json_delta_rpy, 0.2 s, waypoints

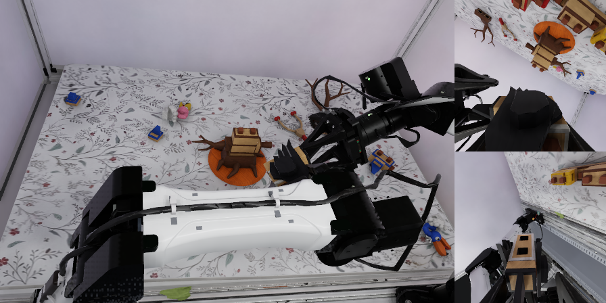R 226 -59 257, -23 86 -46, -28 -51 -81, 53. L 175 -8 254, 86 -4 -51, -23 86 -46, 63. Camera -122 206 699, 62 -18 -77, -10 -98 15

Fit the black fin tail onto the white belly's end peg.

{"right": {"position": {"x": 0.6, "y": -13.9, "z": 11.7}, "rotation": {"roll": 0.7, "pitch": 0.1, "yaw": 1.2}}, "left": {"position": {"x": -2.7, "y": -1.9, "z": -4.5}, "rotation": {"roll": 0.2, "pitch": 1.6, "yaw": -0.9}, "grip": 0.53}}
